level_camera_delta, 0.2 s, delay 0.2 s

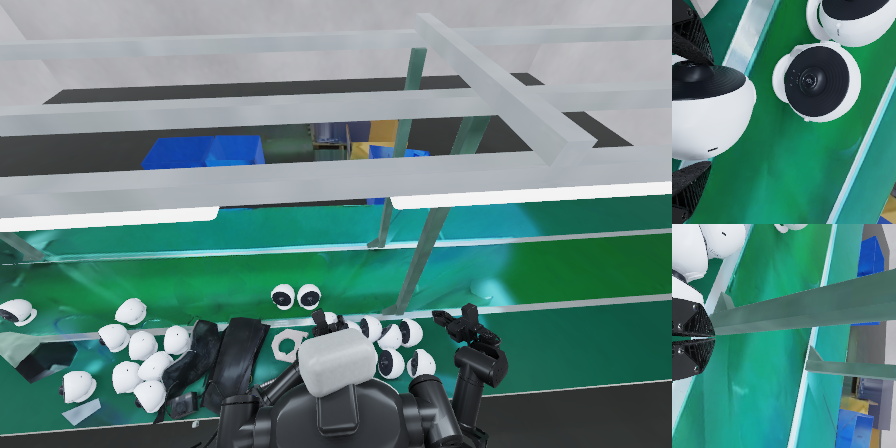R 402 1092 464, -39 59 71, 89 3 46, 0. L -47 1241 494, -7 72 69, 91 -24 34, 92. Camera 1319, -1 75 66, 100 1 0

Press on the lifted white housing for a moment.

R500500500500500500500 L500500500500499500454
